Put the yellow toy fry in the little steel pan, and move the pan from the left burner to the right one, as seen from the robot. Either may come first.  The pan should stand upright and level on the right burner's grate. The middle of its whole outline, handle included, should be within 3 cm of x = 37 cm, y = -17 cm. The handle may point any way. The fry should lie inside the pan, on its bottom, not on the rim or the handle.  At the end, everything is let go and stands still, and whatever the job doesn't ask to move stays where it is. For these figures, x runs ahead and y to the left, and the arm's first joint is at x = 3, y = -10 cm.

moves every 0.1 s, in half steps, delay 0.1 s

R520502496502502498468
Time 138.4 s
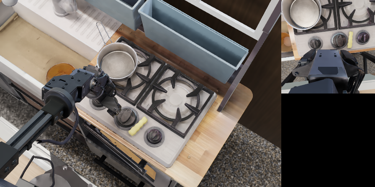C568 R480691321515598512427503568056

R540506496506504497468
R571514491508508497481
R599518486508512495500
R593538482506516495500
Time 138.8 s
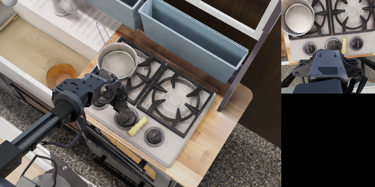C568 R488692319518597516426502568025

R579552488508514497500
R541552492504508500500
R516548494500508500500
R504526500
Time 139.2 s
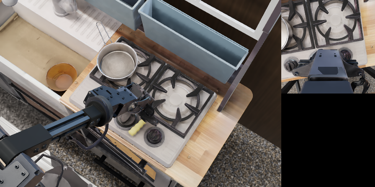C568 R501700318522595520431501572025

R498516498
R502506500
R502506500
R502506500
R502506500
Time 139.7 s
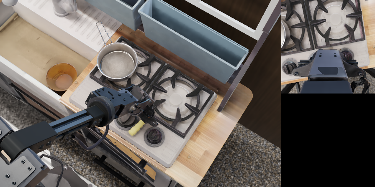C568 R501702318522596519432501573025

R502504500
hold
hold
hold
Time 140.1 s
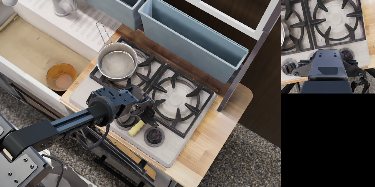C568 R501703318522596519432501573025

hold
R506510499
R510524497
R508524495
R501520494
R498518496
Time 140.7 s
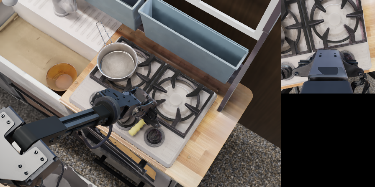C568 R503706318522595519432501573025

R498518496
R498512496
R498504496
R498502496
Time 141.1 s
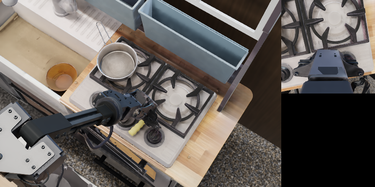C568 R503708318522596519432501573025

R498502496
hold
hold
hold
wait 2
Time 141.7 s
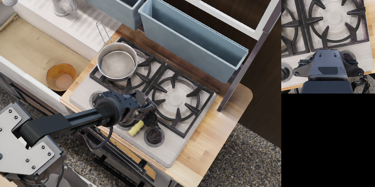C568 R503709318522596519432501573025

hold
R500500500500500500475
R498502498500500502475
R502502496500504500487
R502500496500504500487
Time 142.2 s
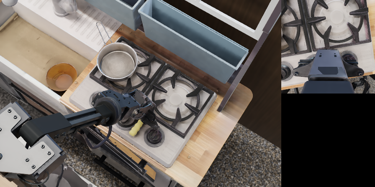C568 R502709318521596519431501572013

R502500496500502500487
R502502496
R502474498
R500446500
R492420535500508500490
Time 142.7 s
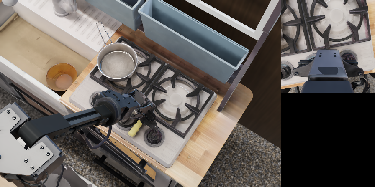C568 R501707317520596517432501573013

R482404578504514496490
R468422616506512495490
R453448633504514496490
R448470638500512496490
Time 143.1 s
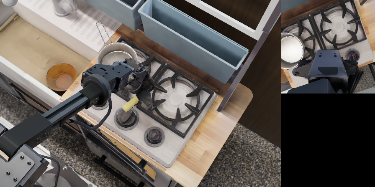C568 R500692329524596515449499586013

R442490639498508500490
R452512603498502500490
R465530568
R477522533
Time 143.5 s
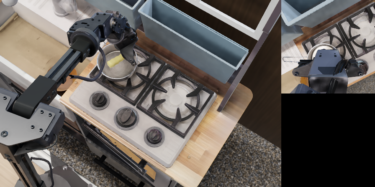C568 R492691351526596513457500590013

R488506515
R491494511
R491494511
R491494511
R491494511
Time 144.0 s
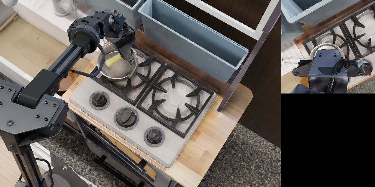C568 R491693353525596511457501590013

R491498507
R494500505
hold
hold
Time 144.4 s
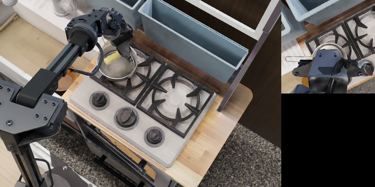C568 R490693354526596512456500590013

hold
R496518498
R493536495
R491548491
R493554487
R495542488
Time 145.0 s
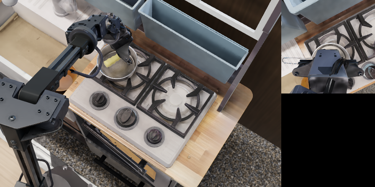C568 R490698354526595514455499589013

R497530490
R497518494
R497510494
R498506496
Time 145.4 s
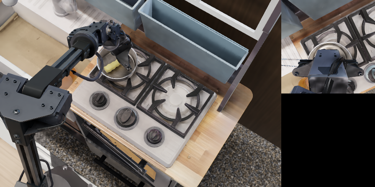C568 R490703354526596513455500589013

R498506496
R498504496
R498504496
R500504496
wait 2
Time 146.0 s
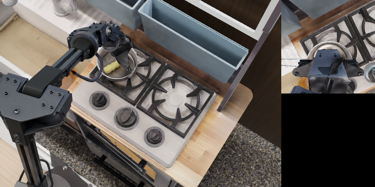C568 R489703353526596513455500589013

R500500498500502500514
R500500500500502500513
R500500500500500500510
hold
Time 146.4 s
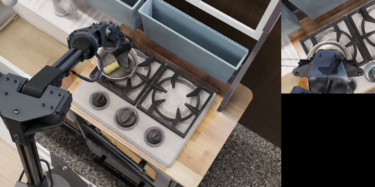C568 R489703353526596513456500590024

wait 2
R502474498
R502448496500500502500
R502442466496500521500
R506440439494500539500
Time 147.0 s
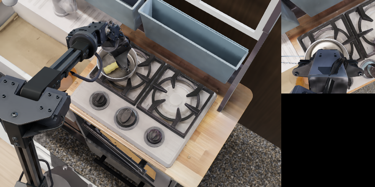C568 R488701351522597509453502588025

R514474438496506535500
R519508446497508528500
R507514467496504517500
R505502487496504504500
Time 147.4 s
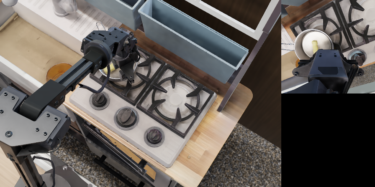C568 R489697341501600506453495588025

R502498496
R502496498
R500496498
R500496498
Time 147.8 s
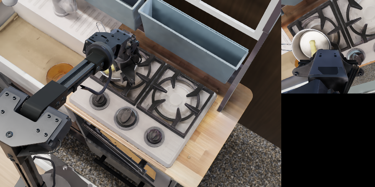C568 R489697341500600506454495589025

R502496500
hold
hold
hold
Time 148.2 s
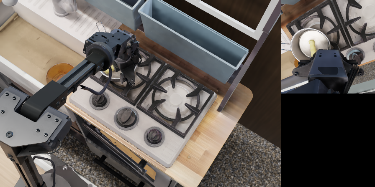C568 R489697340499600505454495589025

hold
R502520500
R502538502
R502538502
R500536498
R500520500
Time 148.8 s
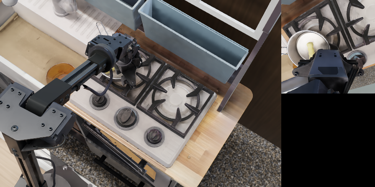C568 R489701341500600505454495589025

R498510500
R498506500
R498506500
R500506502
R500504502
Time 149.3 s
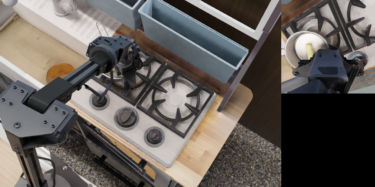C568 R489703340499600505455496589025

hold
hold
hold
R500502500500500500475
R500500500502500500475
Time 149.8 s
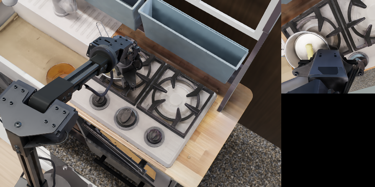C568 R489703341499600505455495589018

R500500500500500500489
R500500500500500500493
R498500498500500500493
R500500500500500500493
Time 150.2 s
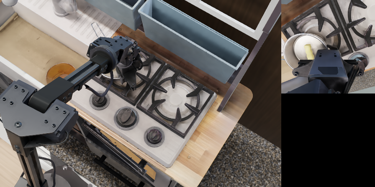C568 R489703341499600506454495589008

R500480502
R500458500
R529444487500492500493
R560432480504486498493
R593452468506482497493
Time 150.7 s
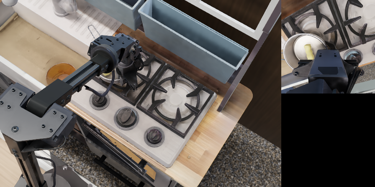C568 R491699338496600501449497586008

R604476459506476497493
R606490453502476500493
R604496453500474500493
R602504453500476500493
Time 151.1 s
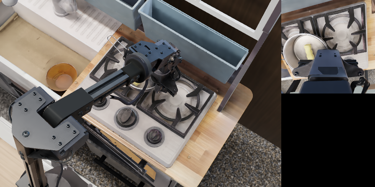C568 R511694330497600504432496573008

R602506451502478500493
R577522464502486500493
R552536475500496500493
R523524492
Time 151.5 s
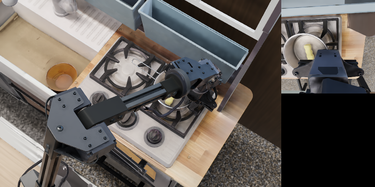C568 R528697321496600502422495563008

R510504501
R507494505
R507492505
R505492508
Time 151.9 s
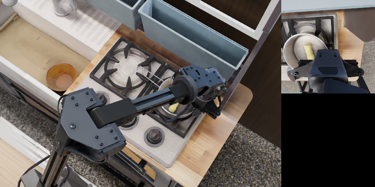C568 R529701319494600501423494563008

R507490507
R505494506
R500496502
hold
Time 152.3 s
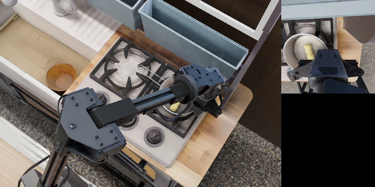C568 R530701320495600502423495563008

hold
R498510500
R496520498
R491524495
R487524495
R489518495
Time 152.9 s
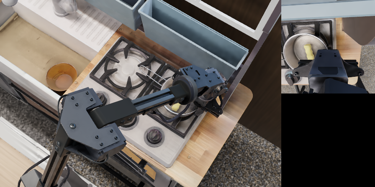C568 R531702320498600504422496563008

R492510497
R494506499
R494506499
R494508499
R494506499
R494506499
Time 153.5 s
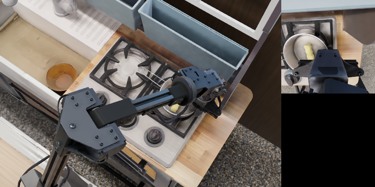C568 R530703320498600504422496563008

hold
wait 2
R500502498500500502527
R500502500500500500527
R500500500500500500519
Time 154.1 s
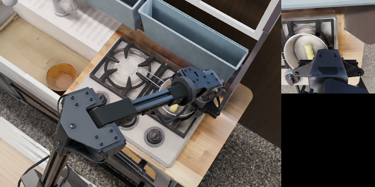C568 R530703320497600504422495563022

hold
hold
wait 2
R500476498
R500452498
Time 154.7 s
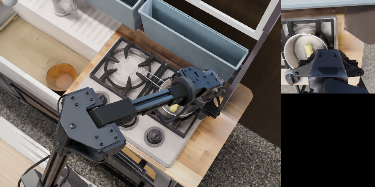C568 R530703320497600504422495563033

R496422480
R495396466
R495414456503500494500
R495444450
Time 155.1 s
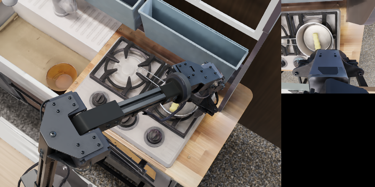C568 R526690317495600503421494561033

R497474466
R498490484
R499496494
R499496494
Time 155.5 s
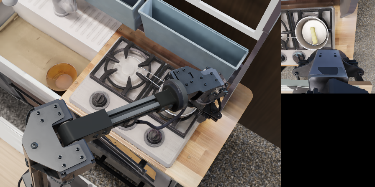C568 R526685313497600505421495562033

R499496494
R499496494
R500496496
R500498496
hold
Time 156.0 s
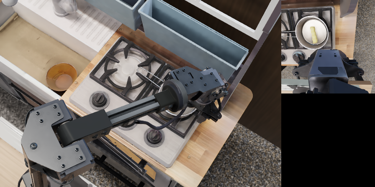C568 R526685313497600505421495562033

hold
hold
hold
hold
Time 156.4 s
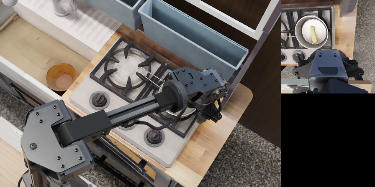C568 R526685312497600504421495562033

hold
hold
hold
hold
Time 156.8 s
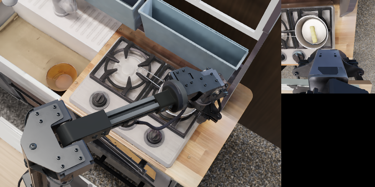C568 R526685312497600504421495562033

hold
hold
hold
hold
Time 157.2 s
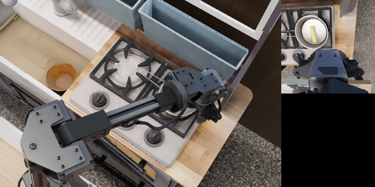C568 R526685312497600504421495562033

done
